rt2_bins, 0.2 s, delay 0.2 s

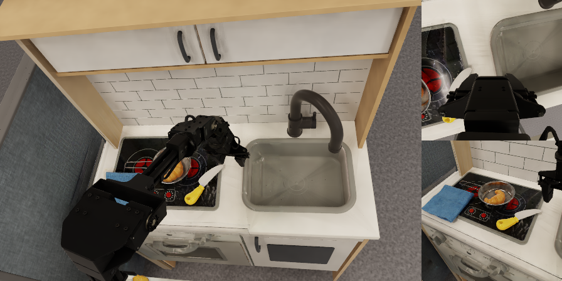R 335 -109 131, 8 -16 -98, -15 -98 15, 43. Camera 1 -237 808, 48 23 -85, 13 -97 -19

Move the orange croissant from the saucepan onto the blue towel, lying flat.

0 126 150 127 135 130 123 64
